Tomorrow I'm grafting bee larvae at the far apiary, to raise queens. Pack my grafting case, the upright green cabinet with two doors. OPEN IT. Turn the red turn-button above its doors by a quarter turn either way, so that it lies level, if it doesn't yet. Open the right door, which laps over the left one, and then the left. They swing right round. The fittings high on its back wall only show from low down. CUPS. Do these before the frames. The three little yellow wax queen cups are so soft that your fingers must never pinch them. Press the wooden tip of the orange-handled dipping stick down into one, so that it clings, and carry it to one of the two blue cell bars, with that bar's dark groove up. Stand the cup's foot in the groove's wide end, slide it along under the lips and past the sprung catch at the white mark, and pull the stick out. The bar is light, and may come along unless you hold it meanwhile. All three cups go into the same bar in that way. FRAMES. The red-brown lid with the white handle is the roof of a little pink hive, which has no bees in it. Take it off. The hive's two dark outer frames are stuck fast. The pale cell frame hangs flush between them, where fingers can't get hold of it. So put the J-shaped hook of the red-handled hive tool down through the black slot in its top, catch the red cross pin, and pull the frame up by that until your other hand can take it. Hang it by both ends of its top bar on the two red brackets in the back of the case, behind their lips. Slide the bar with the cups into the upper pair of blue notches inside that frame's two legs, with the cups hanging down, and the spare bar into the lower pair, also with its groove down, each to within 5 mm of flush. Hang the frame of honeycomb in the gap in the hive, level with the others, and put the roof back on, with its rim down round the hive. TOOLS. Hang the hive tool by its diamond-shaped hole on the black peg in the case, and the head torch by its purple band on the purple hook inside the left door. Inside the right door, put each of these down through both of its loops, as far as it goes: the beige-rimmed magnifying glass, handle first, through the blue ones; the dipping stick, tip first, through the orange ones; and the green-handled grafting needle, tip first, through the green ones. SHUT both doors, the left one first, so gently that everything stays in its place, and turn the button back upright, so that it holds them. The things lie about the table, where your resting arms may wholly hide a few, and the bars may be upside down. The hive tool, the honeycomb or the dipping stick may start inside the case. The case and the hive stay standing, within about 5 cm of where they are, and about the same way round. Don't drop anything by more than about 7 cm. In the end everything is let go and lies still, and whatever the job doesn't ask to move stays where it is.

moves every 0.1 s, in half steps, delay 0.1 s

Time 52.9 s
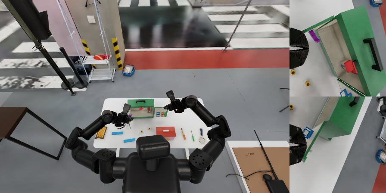C551 R543747416474582551589500545000e613701333 L464763398524582552591499459000e386710318

L426502494e468472452
L421502501e472470454
L425502512
L423502525
L424502531
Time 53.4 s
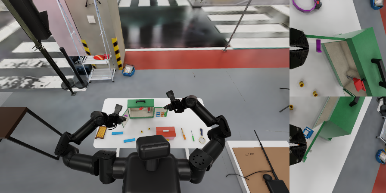C551 R543747416474582551589500545000e613701333 L447763398524582552591499459000e379703308

L431502539
L437502549
L454496544
L466496550
L469496562
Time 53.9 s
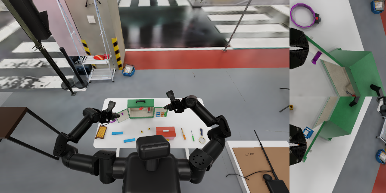C551 R543747416474582551589500545000e613701333 L433764407523583552591500459000e379702308

L481496546
L491496530
L494500525
L497454507
L501408484
